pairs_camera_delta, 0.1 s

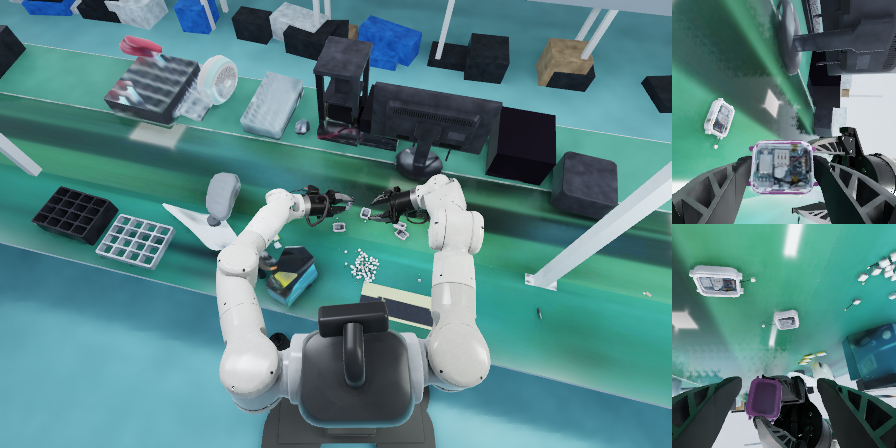R 128 -51 1273, -81 21 55, -16 82 -55, 59. L 43 -67 1289, 90 -8 42, 31 -55 -77, 44. Camera 1211, -2 -49 -87

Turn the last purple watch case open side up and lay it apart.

R: position x=+10 y=+3 z=+2 rotation rx=+2.5 ry=+0.8 rz=-6.7 | L: position x=-9 y=-2 z=+5 rotation rx=+1.7 ry=-4.2 rz=+2.4 grip=-10
